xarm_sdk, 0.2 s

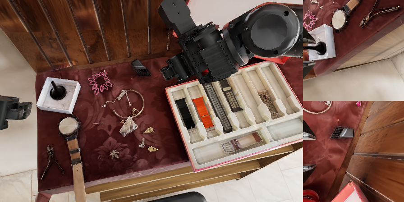R 500 -101 71, 44 18 -88, 38 -92 0, 41. L 453 263 104, 43 -25 -87, 50 87 0, 29. Camera 162 23 627, 42 -9 -90, -20 -98 0
right.set_servo_cartesian([500.2, -101.2, 70.9, -179.9, -28.4, 22.5])
right.set_gripper_position(326)
left.set_servo_cartesian([452.5, 262.7, 103.8, 179.8, 29.6, 149.8])
left.set_gripper_position(228)

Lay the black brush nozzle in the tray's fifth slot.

right.set_servo_cartesian([528.7, -59.7, 63.7, -179.6, -32.7, 24.3])
right.set_gripper_position(329)
left.set_servo_cartesian([442.5, 269.1, 110.6, 179.9, 30.0, 149.7])
left.set_gripper_position(238)
